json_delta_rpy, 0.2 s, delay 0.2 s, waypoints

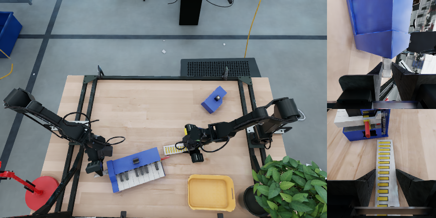R -49 -88 24, -10 63 -77, 99 16 0, 46. L -180 308 50, -73 -24 -63, -60 -20 77, 20. Camera -293 -2 1013, 42 2 -91, 1 -100 -2

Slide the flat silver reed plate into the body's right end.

{"right": {"position": {"x": -3.6, "y": 2.2, "z": 1.1}, "rotation": {"roll": 0.0, "pitch": 0.0, "yaw": 3.9}, "grip": 0.44}, "left": {"position": {"x": -0.2, "y": 0.0, "z": -0.1}, "rotation": {"roll": -0.1, "pitch": -0.3, "yaw": 0.3}, "grip": 0.09}}
